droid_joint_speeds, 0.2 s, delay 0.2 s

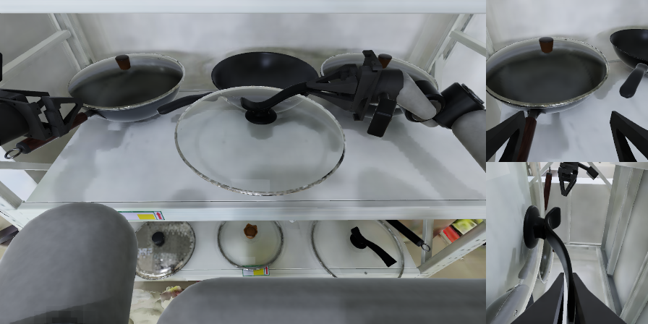R joints -14 50 -3 -118 -10 -62 -33, 451 -62 -191, 9 99 -6, -2 6 100, 7. L joints 17 28 64 -138 37 54 -50, 474 418 -234, 95 -26 -19, -26 -97 0, 76. Torso joints 479. Base. Camera 63 60 21, 70 0 -72, 0 -100 0

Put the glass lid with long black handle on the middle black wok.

[-0.06, -0.30, 0.05, 0.23, -0.35, 0.28, 0.00, 1.00, 0.00, 0.00, 0.00, 0.00, 0.00, 0.00, 0.00, 0.16, 0.000, 0.000, 0.000, 0.00]
